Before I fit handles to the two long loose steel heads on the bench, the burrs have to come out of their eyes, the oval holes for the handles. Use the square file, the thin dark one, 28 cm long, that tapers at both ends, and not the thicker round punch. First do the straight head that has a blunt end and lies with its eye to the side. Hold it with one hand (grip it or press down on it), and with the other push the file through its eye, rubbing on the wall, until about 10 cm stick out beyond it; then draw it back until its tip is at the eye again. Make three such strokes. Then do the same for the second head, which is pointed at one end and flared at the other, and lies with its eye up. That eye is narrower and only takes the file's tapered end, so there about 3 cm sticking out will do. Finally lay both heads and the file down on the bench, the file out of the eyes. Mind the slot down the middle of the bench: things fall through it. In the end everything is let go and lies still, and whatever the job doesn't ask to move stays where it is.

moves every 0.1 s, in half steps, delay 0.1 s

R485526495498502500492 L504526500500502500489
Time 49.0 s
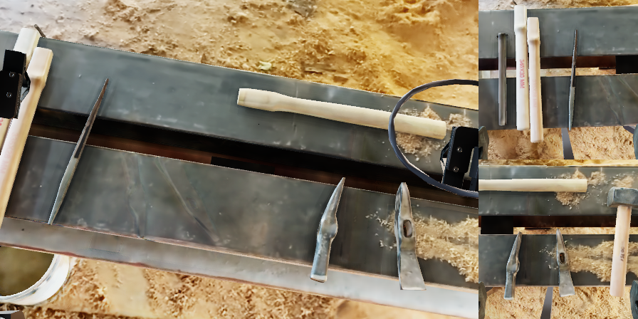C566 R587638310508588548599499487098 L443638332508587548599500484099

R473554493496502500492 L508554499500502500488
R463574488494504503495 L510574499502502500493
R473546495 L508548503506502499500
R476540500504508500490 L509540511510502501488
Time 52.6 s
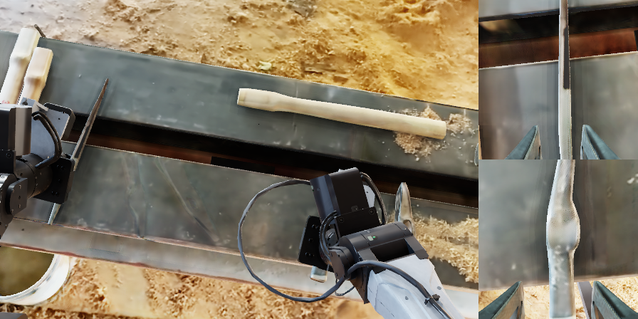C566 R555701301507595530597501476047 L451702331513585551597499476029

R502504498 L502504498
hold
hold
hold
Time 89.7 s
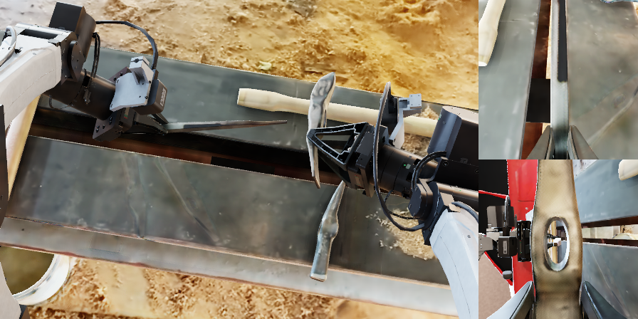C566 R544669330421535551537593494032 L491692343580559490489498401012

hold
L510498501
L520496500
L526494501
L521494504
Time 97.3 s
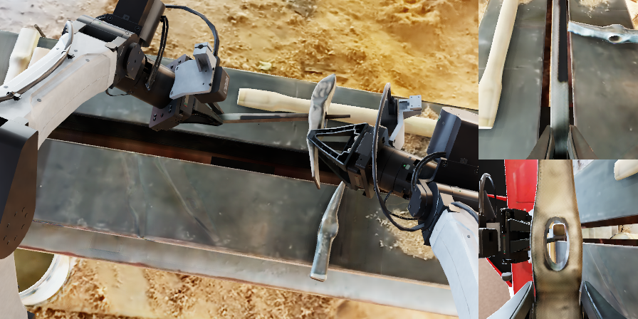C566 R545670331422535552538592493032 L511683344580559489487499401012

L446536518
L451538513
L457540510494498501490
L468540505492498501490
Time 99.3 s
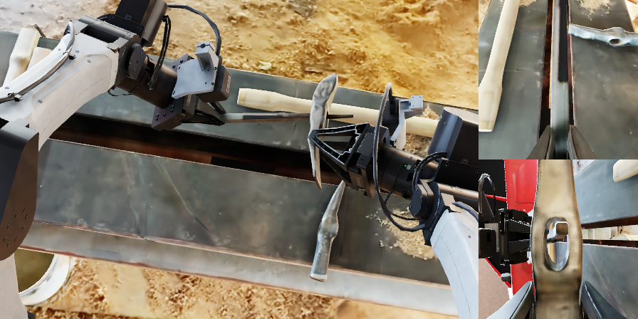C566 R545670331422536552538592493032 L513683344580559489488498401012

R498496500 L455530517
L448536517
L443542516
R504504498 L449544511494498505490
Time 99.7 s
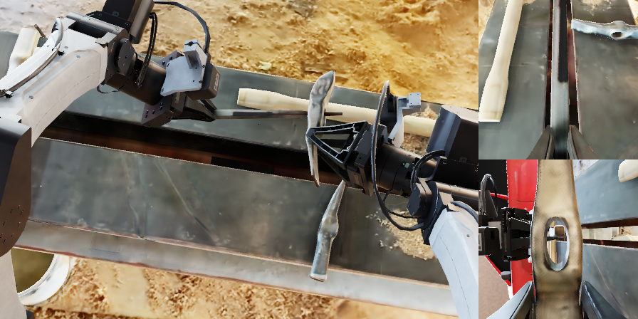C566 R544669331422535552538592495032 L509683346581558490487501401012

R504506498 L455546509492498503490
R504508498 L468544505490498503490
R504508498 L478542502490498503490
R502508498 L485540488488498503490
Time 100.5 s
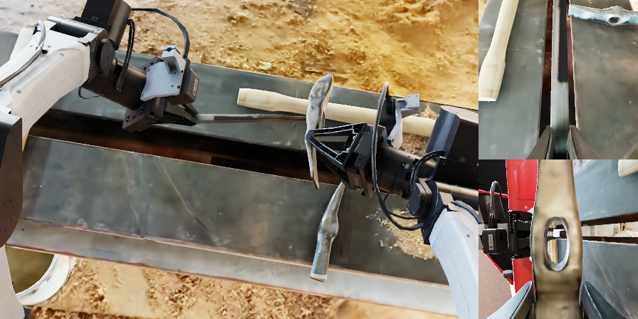C566 R544669330421535550537593493032 L502687345581558490488500401012

L463526490
L467524489
L471524487494500503490
L472524485494502503490
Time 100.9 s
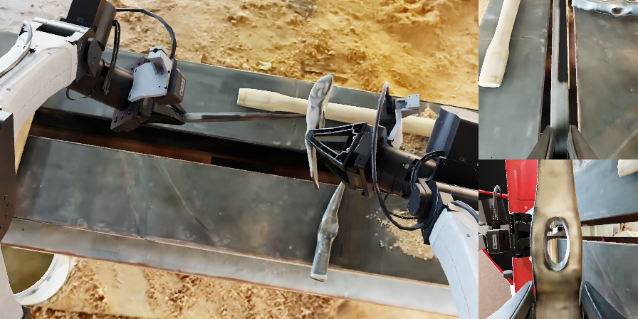C566 R544669330421535550537593493032 L498688346581559492490501401012

L474524483492502501490
L476524480492504501490
L482524480492504501490
L488524479490504501490
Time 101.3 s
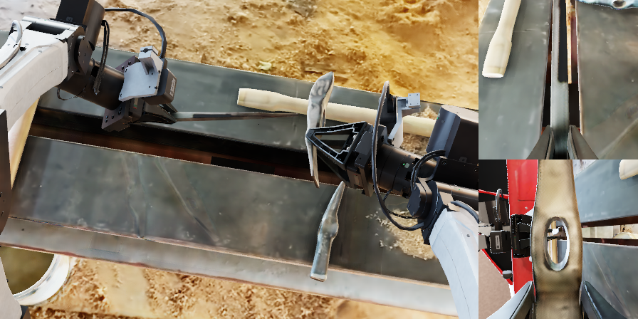C566 R544669330421535551537593494032 L494688347580559493490502401012

L492522479490502501490
L494522481490502501490
L494522481490502501490
L494520483490502499490
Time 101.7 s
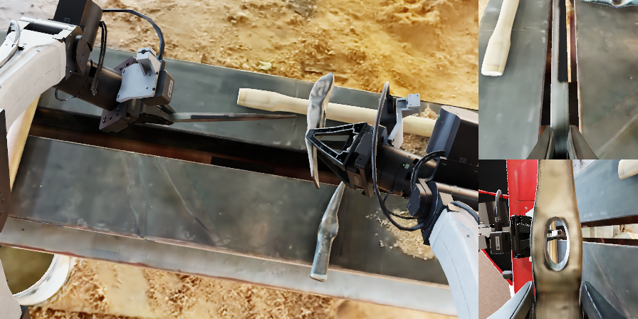C566 R544669330421535551537593494032 L494689346580559493490502401012

L494518484490502499490
L497514488492502499490
L499512492494500499490
L501512494
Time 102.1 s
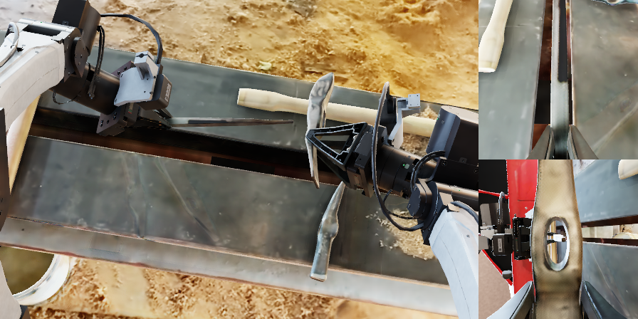C566 R544669330421535551537593494032 L493690345580560491489500401012

L502506498
hold
L502498504
L502494504
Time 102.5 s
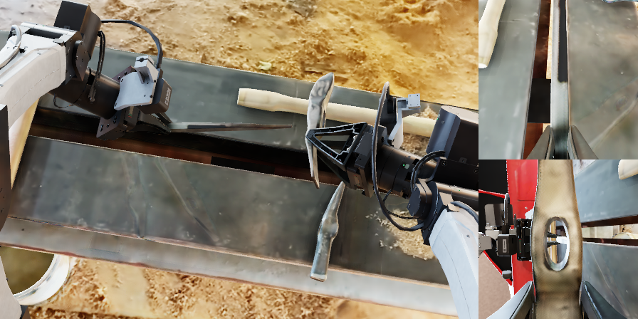C566 R544669330421535551537593494032 L493692343579560490489498401012

L502494504
L502494504
L502494504
L502496504
L500496504
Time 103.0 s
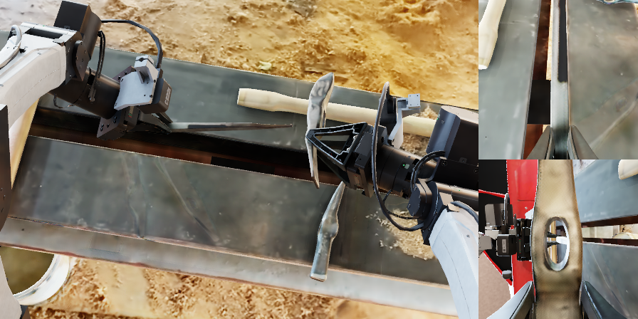C566 R544669330421535551537593494032 L493692343580559490489498401012

L500498504
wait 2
L510498497500500496490
L517498494499500492490
L523498492499500490490
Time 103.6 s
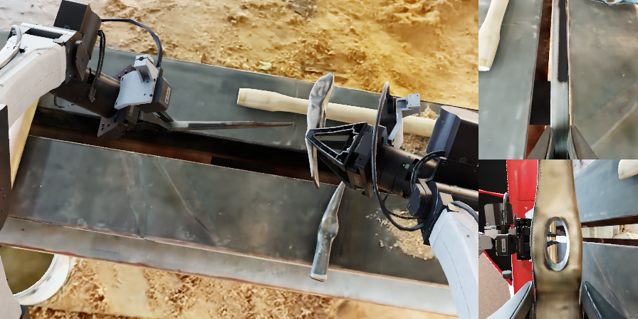C566 R544669330421535551537593494032 L493691344581558491489499401012

L519500488497500492490
L523492488
L529484489
L525484489
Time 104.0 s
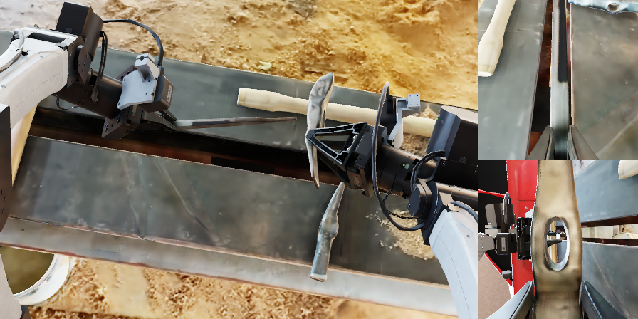C566 R544669330421535551537593494032 L495691344583556491490498400012

L517486492
L510486495
L506486495
L506486495
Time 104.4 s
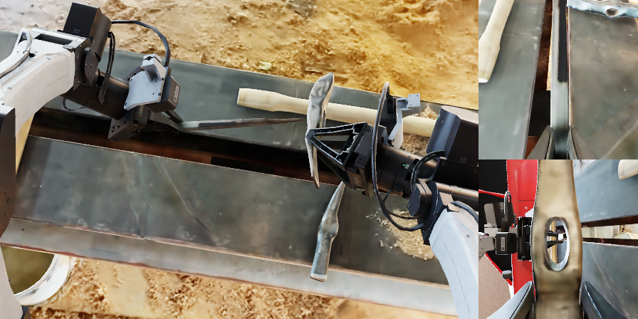C566 R544669330421535551537593494032 L497691344583555490490496401012

L506486495
L506486495
L506488495
L504492496
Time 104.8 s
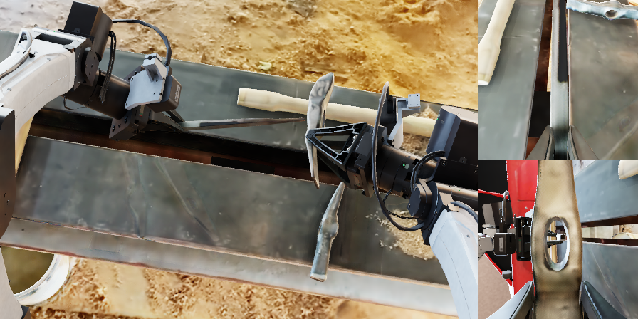C566 R544669330421535551537593494032 L498690343583555490490497401012

hold
L498504498
L498506498
L498504498
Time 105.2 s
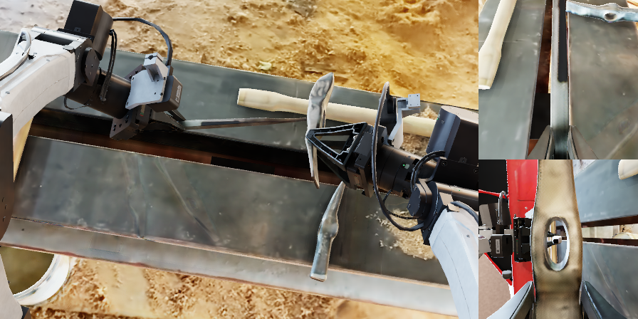C566 R544669330421535551537593494032 L498689343583555491490499401012

L498504498
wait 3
L500500500
L502498500
L506496499
L512494499
L516494500
L520492502
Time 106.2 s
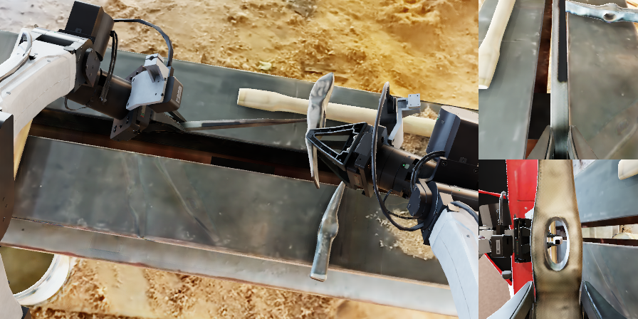C566 R544669330421535551537593494032 L499689343583555490490498401012

L519490512
L520490522
L523488532
L528488537
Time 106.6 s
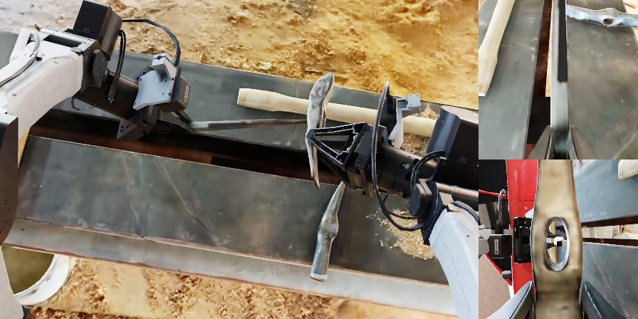C566 R544669330421535551537593494032 L501688343583555490489497401012

L535494527
L536496516
L531494513
L527494513
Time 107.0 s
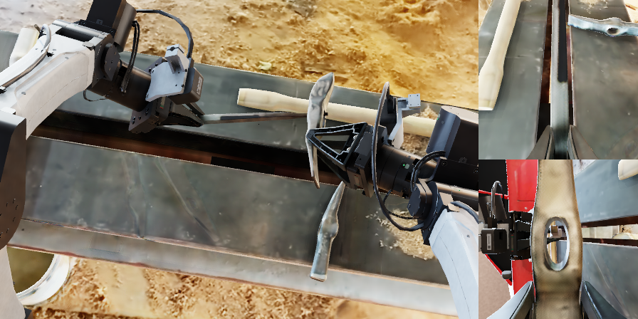C566 R544669330421535551537593494032 L506686344583554489488497401012

L524494514
L524492516
L522492516
L518492516506498503490
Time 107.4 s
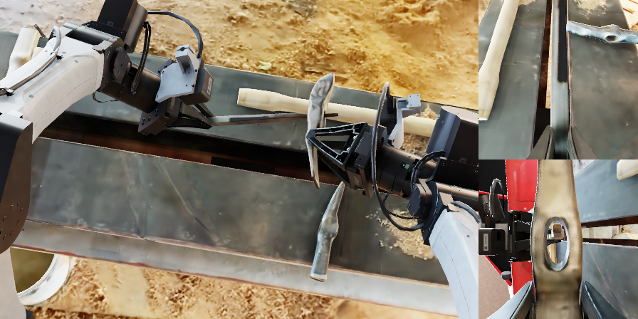C566 R544670330422536551538592493032 L509685343583554488488495401012

L518492516506498503490
L518490516506498503490
L514492517508498503490
L510494517508496503490
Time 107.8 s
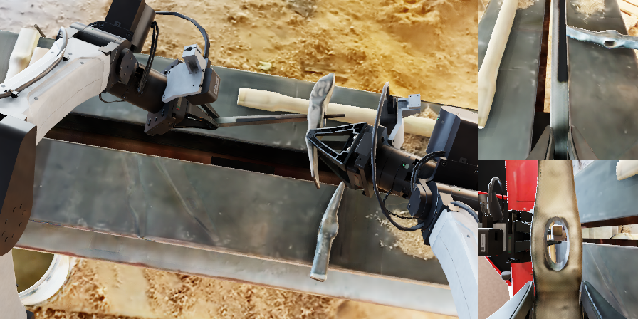C566 R544670330422536551538592493032 L511685343583554487488494401012

L506494519508496503490
L504494520508496503490
L504496518508496503490
L504496518508496503490
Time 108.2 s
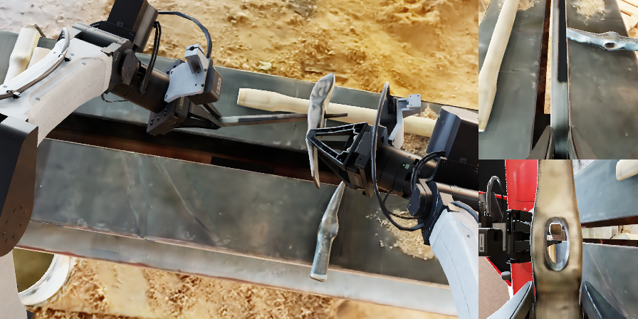C566 R544670331422536551538592493032 L512684343584553487488494401012

L502496518508496503490
R496498498 L499496514507498505490
R496498498 L499498514507498505490
R496498498 L497498512504498504490
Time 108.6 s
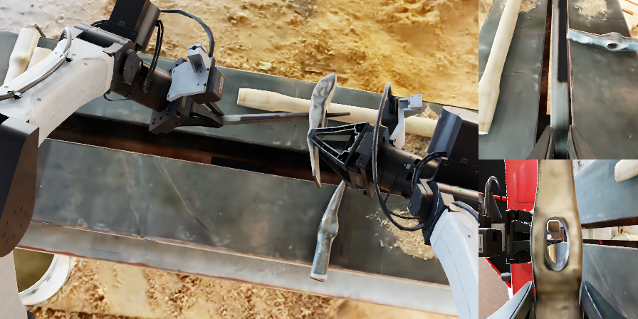C566 R545670331422536552538592493032 L513684344583554488488496401012

R496500496 L497502508
R496500496 L496502504
R496500496 L498502504
R496500496 L498502504
R496500496 L498502504
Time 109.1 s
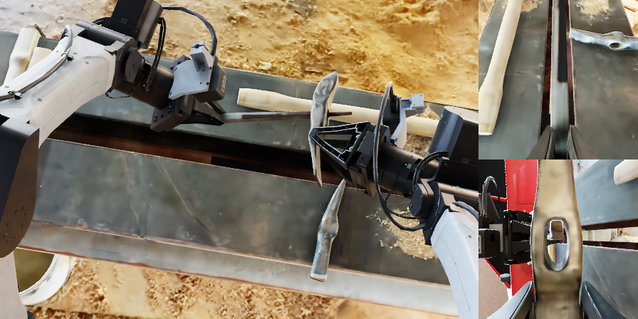C566 R545670331423536553538592493032 L513684344583555488488498401012

R496500496 L498504502
R496500496 L498504502
R496500496 L498504502
R496500496 L498504502
R496500496 L498504502
R496500496 L498504502
R496500496 L490508505
R496500496 L481510508
R496500496 L467516509
L455522513
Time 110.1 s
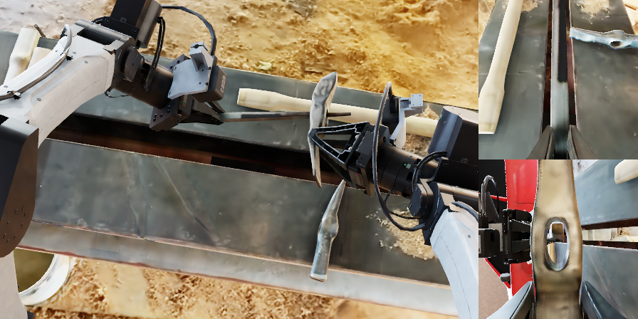C566 R545670331422536552538592494032 L512684345583555489487499401012

L447526513
R504500500 L445532512494496501490
R504502502 L451530509492496501490
R506502501 L458528506492496501490
